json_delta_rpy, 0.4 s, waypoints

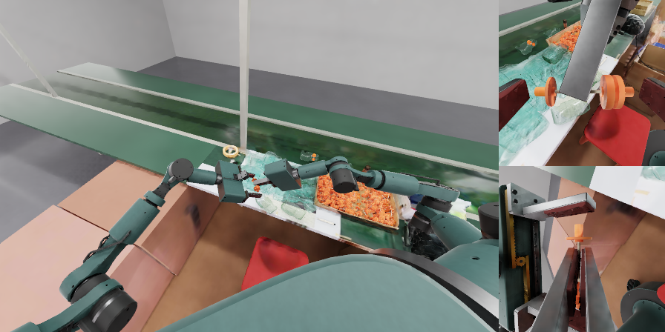R 506 -208 262, 43 73 -54, -7 -57 -82, 1. L 505 -196 256, -11 -88 -47, -99 13 0, 86. Base. Head -21 47. Camera 158 -23 769, 63 -27 -73, -36 -93 3

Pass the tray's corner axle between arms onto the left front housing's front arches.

{"right": {"grip": 0.00}, "left": {"position": {"x": 1.1, "y": -1.2, "z": 2.4}, "rotation": {"roll": -0.3, "pitch": -0.5, "yaw": 0.1}, "grip": 0.84}, "head": {"pan": 0.1, "tilt": -0.2}}
